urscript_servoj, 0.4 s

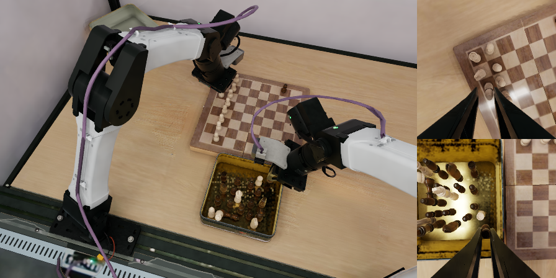R joints 38 93 55 -36 -18 -47, 226 -62 50, 2 40 -92, 100 -3 0, 12. L joints -21 121 93 -42 1 0, 450 129 63, 33 -13 -94, -37 -93 0, 23. Camera -119 6 725, 51 14 -85, 27 -96 0
servoj([0.6715, 1.6257, 0.9582, -0.6239, -0.3093, -0.8223]) # right
rq_move(220) # right
servoj([-0.3652, 2.1119, 1.6302, -0.7406, 0.0176, 0.0028]) # left
rq_move(186) # left

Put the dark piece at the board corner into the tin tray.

servoj([0.6777, 1.6364, 0.9601, -0.6369, -0.3176, -0.8337]) # right
rq_move(175) # right
servoj([-0.3652, 2.1119, 1.6283, -0.7386, 0.0175, 0.0028]) # left
rq_move(255) # left
